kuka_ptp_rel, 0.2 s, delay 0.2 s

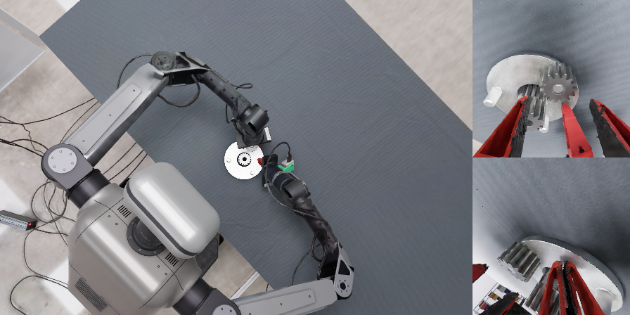R joints 9 140 -66 -25 -48 112, 354 -69 24, 3 57 -82, -59 -65 -47, 0. L joints -22 169 -84 13 79 -144, 376 -14 63, -11 -17 -98, 86 -52 -1, 56. Camera 267 -36 1303, 3 3 -100, 71 -70 1

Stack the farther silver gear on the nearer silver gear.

R: PTP_REL {A1 0.03, A2 0.08, A3 -0.10, A4 0.05, A5 0.01, A6 -0.03}
L: PTP_REL {A1 1.11, A2 0.21, A3 -0.86, A4 1.00, A5 -0.26, A6 0.58}
